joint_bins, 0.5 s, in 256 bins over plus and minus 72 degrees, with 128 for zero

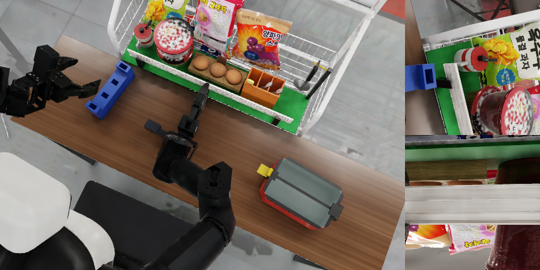R joints 123 -160 -69 -75 -36 49 -74, 586 -126 88, 100 -2 2, -2 0 100, 41. L joints -34 72 -50 -133 95 27 46, 465 189 203, 72 -20 -67, -27 -96 -1, 92. Camera 175 -279 1249, 22 9 -97, 39 -92 0

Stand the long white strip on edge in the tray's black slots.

128 128 128 128 128 128 128 151 128 128 128 128 128 128 128 255
